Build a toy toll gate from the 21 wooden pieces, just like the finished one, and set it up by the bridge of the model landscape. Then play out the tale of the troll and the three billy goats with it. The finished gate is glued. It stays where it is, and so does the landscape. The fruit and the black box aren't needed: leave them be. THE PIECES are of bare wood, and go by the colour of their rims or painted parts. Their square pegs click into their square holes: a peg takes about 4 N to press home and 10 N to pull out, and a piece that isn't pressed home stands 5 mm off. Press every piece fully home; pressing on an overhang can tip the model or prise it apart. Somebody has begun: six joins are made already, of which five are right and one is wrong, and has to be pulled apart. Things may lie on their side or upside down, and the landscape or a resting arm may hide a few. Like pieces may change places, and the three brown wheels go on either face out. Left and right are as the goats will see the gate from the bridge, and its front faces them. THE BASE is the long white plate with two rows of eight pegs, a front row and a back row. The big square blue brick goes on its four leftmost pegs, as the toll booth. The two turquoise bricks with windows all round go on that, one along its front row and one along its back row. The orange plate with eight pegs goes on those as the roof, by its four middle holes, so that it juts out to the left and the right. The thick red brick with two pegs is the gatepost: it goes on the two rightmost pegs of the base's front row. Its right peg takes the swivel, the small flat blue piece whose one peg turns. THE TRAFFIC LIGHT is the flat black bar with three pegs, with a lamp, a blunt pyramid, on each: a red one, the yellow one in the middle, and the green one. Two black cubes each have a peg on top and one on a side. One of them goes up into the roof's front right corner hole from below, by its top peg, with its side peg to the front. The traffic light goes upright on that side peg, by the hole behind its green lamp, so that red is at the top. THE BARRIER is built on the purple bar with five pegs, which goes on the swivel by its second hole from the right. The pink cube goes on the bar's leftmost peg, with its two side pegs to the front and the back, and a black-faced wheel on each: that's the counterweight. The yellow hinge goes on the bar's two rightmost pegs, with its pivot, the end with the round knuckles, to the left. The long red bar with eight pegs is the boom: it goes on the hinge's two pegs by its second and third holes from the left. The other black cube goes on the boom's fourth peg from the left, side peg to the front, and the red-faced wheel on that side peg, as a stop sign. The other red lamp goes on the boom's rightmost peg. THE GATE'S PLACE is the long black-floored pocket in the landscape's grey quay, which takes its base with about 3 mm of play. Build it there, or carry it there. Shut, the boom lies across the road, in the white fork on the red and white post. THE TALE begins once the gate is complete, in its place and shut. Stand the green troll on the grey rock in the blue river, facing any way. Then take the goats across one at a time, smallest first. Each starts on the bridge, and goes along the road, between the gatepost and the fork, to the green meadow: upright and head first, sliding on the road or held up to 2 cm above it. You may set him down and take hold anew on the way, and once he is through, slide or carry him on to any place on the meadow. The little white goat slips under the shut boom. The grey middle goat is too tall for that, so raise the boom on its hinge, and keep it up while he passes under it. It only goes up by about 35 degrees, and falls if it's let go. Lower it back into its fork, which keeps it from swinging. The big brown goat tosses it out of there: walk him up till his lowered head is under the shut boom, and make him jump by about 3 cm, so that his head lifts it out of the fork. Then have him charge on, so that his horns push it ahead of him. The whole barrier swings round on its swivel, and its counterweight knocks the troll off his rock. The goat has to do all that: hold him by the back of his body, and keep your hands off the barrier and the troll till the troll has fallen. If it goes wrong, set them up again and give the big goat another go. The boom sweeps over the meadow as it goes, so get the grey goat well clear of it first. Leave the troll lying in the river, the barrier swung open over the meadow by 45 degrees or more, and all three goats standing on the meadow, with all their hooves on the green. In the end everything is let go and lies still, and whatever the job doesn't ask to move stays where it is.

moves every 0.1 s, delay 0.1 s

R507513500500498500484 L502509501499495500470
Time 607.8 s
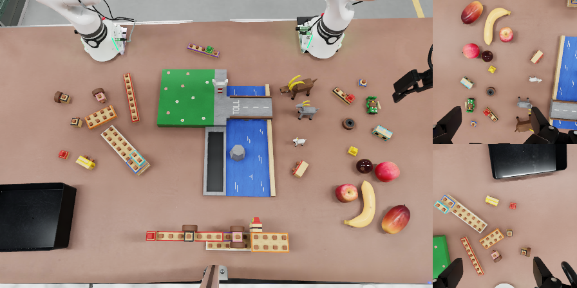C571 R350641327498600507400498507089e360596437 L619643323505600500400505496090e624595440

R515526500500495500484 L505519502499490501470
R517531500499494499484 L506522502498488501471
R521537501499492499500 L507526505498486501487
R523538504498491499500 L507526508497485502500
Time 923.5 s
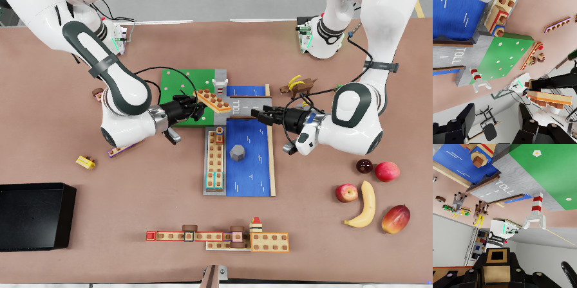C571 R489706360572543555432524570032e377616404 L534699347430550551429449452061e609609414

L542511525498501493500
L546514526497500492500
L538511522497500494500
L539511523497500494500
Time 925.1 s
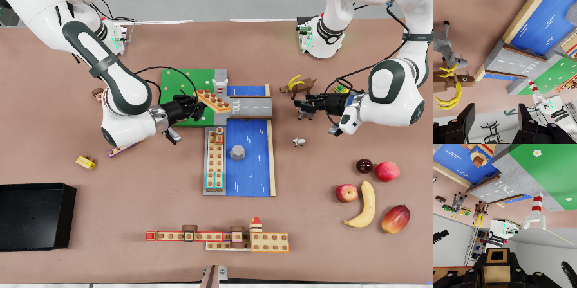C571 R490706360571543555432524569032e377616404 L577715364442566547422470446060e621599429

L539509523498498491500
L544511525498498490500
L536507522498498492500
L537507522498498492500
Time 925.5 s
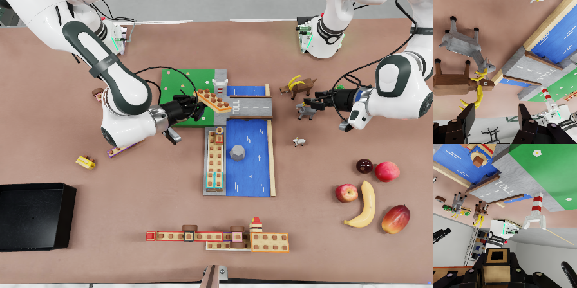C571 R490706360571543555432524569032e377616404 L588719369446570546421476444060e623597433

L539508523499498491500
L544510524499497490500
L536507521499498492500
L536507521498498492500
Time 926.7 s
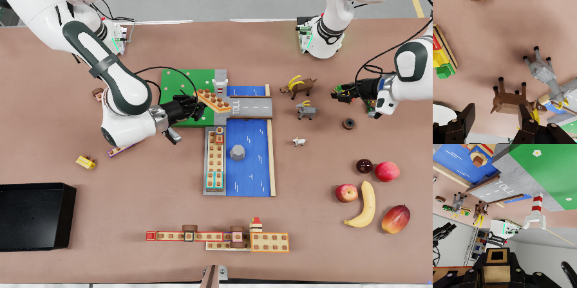C571 R490706360571543555432524569032e377616404 L620730382457580541423491436060e630595442

L536509522498498493500
L540512523497498492500
L532509520498498494500
L529511521497499494500
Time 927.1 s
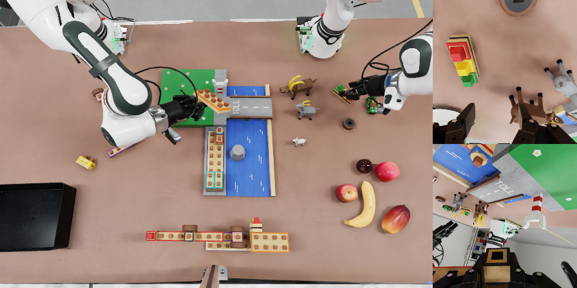C571 R490706360571543555432524569032e377616404 L630734387460582540425496434060e632595443

L526512520497500494500
L524514520497500494500
L521512519497500495500
L513511517498501497500
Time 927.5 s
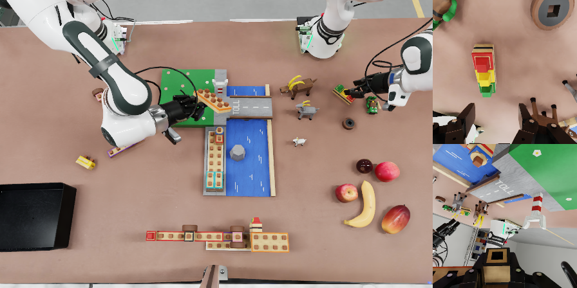C571 R490706360571543555432524569032e377616404 L638739391463585538427499432060e633595444

L507511514498502497500
L502510512498502498500
L501510510498503498500
L501509509498503498500
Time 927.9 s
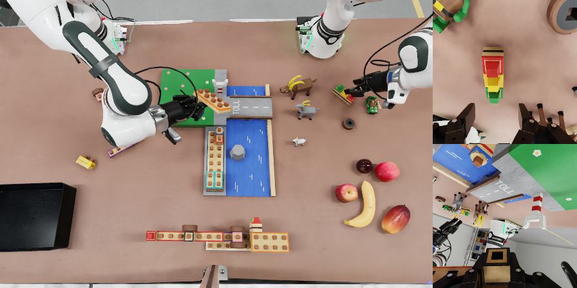C571 R490706360571543555432524569032e377616404 L639742394463585537428500430060e634595444

L501509508498503498500
L500509508498503498500
L500510507499503499500
L500507506499503499500
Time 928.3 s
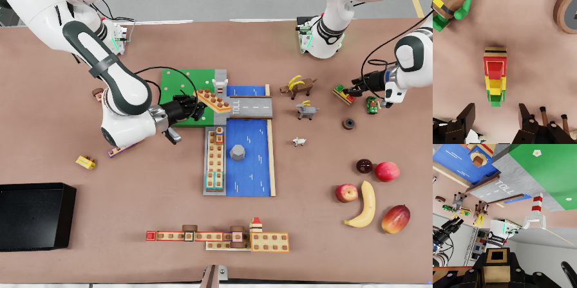C571 R490706360571543555432524569032e377616404 L639745396464586536429500430060e634595444

L500505504499503499500
L500504503499503499500
L500503502499503499500
L500503502499503499500
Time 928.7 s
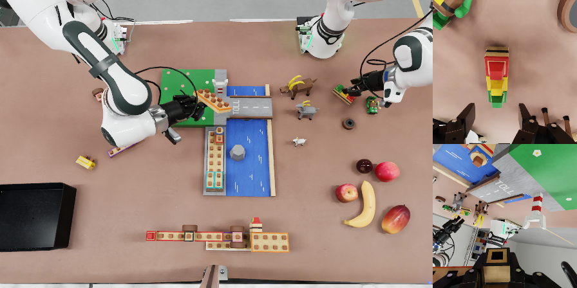C571 R490706360571543555432524569032e377616404 L639745397464586537429500430060e634595444

L500503502499503499500
L500503502499503500500
L501502502499503500500
L502501502
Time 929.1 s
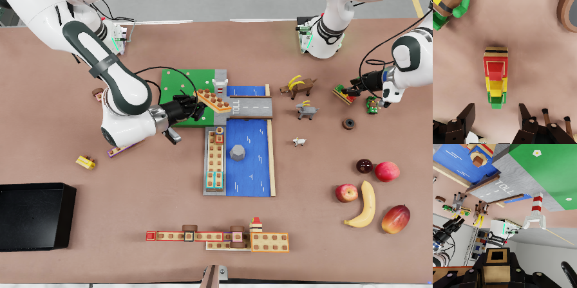C571 R490706360571543555432524569032e377616404 L638746397465586536428500430060e633595444

L502500501
L502499501
hold
hold
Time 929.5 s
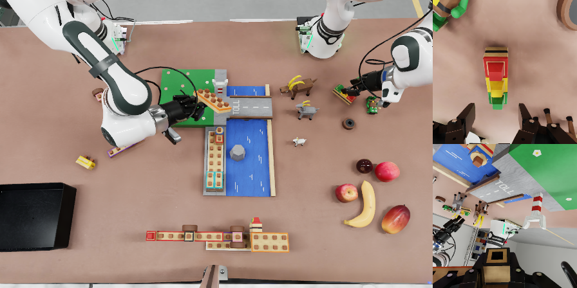C571 R490706360571543555432524569032e377616404 L639746397466587537427500432060e633595444

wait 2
L497508503
L495515506
L493519509
L491521509
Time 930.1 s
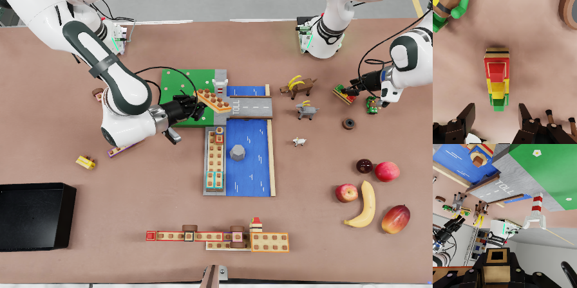C571 R490706360571543555432524569032e377616404 L639748398467587536426500433060e633595444

L490519506
L489517503
L489514501
L489513500
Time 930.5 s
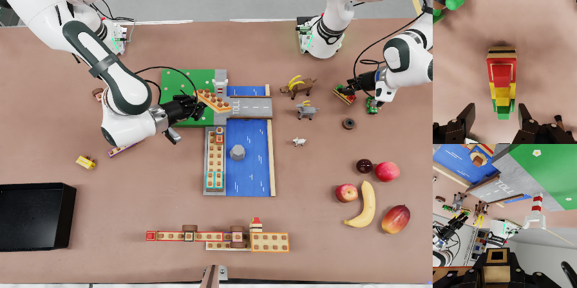C571 R489706360571543555432524569032e377616404 L638753401468587537425501434060e633595441

L490510498500497502500
L489510498499497502500
L489510498499497501500
L489509499
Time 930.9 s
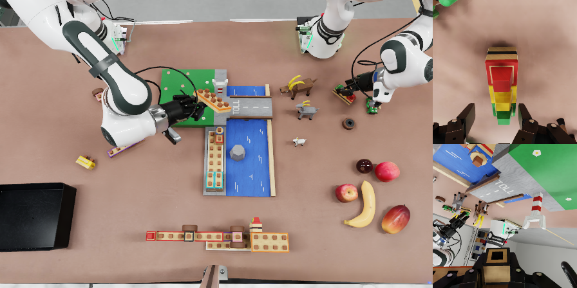C571 R489706360571543555432524569032e377616404 L638755402468587537425501434060e632596438

L489507498
L490506497500497502500
L491504496500497502500
L492504496500497502500
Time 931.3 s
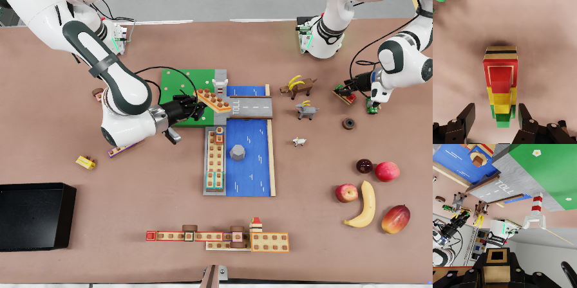C571 R489706360571543555432524569032e377616404 L637756403468587537425501434060e632596438

L492504496500497502500
L492504496500497502500
L494503496
L497503497
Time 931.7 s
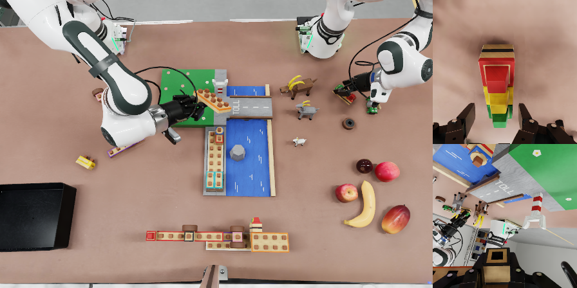C571 R489706360571543555432524569032e377616404 L635757403467587537426500432060e632596437

L499501497
L501500497
L502499498
L501499499
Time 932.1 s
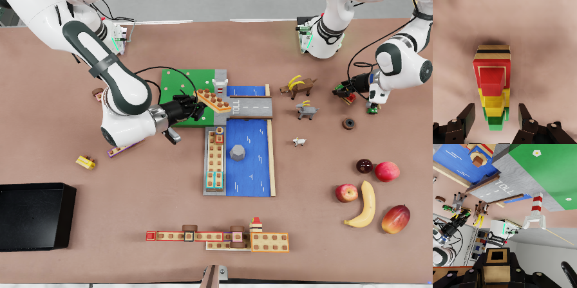C571 R489706360571543555432524569032e377616404 L635757402466587537427500432060e631597435

hold
hold
hold
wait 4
L499499501500500500460
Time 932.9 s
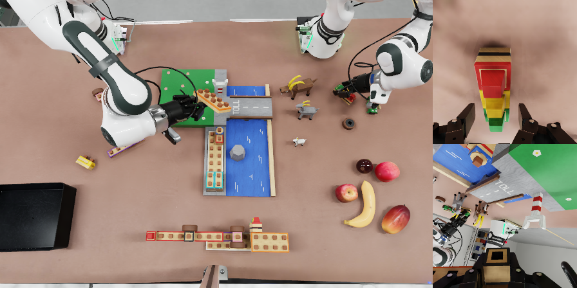C571 R489706360571543555432524569032e377616404 L635757402466587536427500432060e631597435

L499499501500500500460
L499499501500500500460
L499499501500500500460
L499499501500500500469
